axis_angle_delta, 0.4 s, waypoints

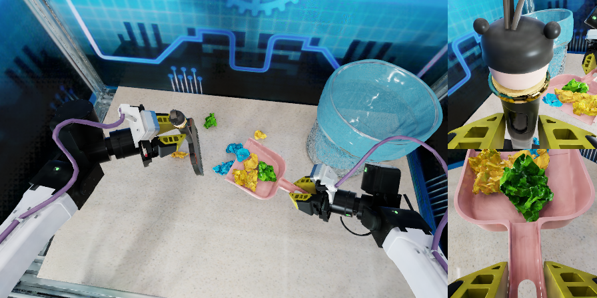R 379 -158 164, 27 86 -44, 93 -35 -12, 24. L 428 129 316, 48 -86 -18, -88 -46 -16, 23. Camera 174 -8 763, 45 7 -89, 13 -99 -1

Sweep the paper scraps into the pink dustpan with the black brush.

right position: 3.4 -2.2 9.5; rotation: 0.21 -0.50 -0.84 10.2; gripper: 0.0
left position: 3.5 -3.1 -2.4; rotation: -0.54 0.65 -0.54 5.4; gripper: 0.0
